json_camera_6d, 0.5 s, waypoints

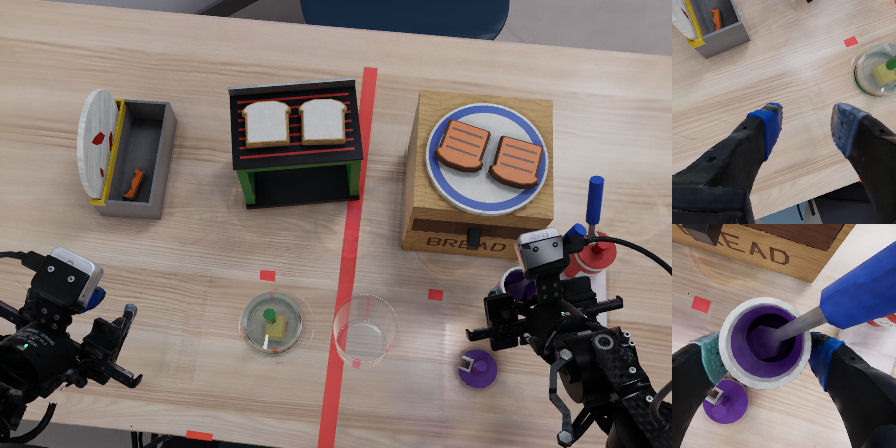R 210 79 831, -11 -24 97, 98 -21 6, 45. L -227 82 737, 31 -33 89, 89 43 -15, 31. Camera 899, 0 -34 -94
{"right": {"position": [0.210, 0.079, 0.831], "rotation": [-0.189, -0.949, -0.253, 0.976, -0.211, 0.061], "gripper": 0.045}, "left": {"position": [-0.227, 0.082, 0.737], "rotation": [0.335, -0.841, -0.424, 0.889, 0.431, -0.153], "gripper": 0.031}}

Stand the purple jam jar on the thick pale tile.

{"right": {"position": [0.264, 0.086, 0.838], "rotation": [-0.177, -0.949, -0.260, 0.974, -0.206, 0.090], "gripper": 0.000}, "left": {"position": [-0.227, 0.082, 0.737], "rotation": [0.335, -0.841, -0.424, 0.890, 0.431, -0.152], "gripper": 0.032}}
